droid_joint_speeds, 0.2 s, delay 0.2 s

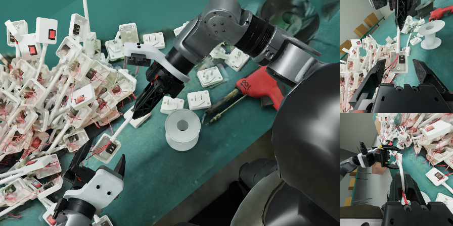R joints -64 -16 18 23 58 80 30, 280 74 126, -9 88 -47, 61 -33 -72, 5. L joints -9 71 -30 9 -27 -39 -28, 267 152 90, 55 -77 -32, -79 -36 -49, 60. Camera 63 165 770, 27 -20 -94, -62 -78 -1

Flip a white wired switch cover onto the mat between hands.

[0.00, 0.00, 0.01, 0.00, 0.00, 0.00, 0.00, 1.00, 0.00, 0.00, 0.00, 0.00, 0.00, 0.00, 0.00, 0.30]
